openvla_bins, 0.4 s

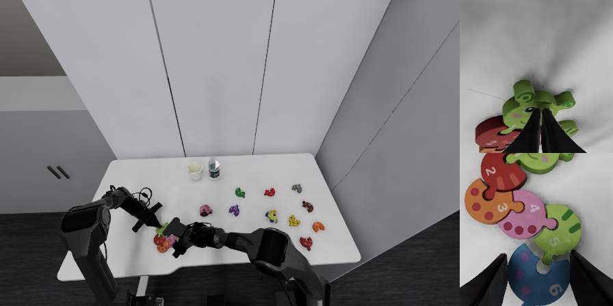R -199 360 809, -46 43 77, 48 -61 63, 49. L -313 320 870, 51 70 50, 66 -69 30, 0. Camera 880, 1 -69 -72

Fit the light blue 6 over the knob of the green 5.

129 129 132 128 126 125 97 128 128 128 128 128 128 0
